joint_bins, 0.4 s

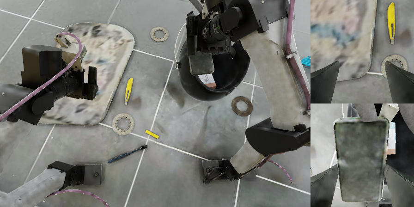R joints 23 110 130 -82 10 18, 379 -164 283, 48 3 -88, 5 -100 0, 73. L joints -16 71 66 -45 -1 -1, 301 223 210, 62 -16 -76, -26 -97 0, 74. Camera 66 3 728, 30 -3 -95, -3 -100 2

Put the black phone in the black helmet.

103 118 92 153 115 107 92 128 128 128 128 128 128 218
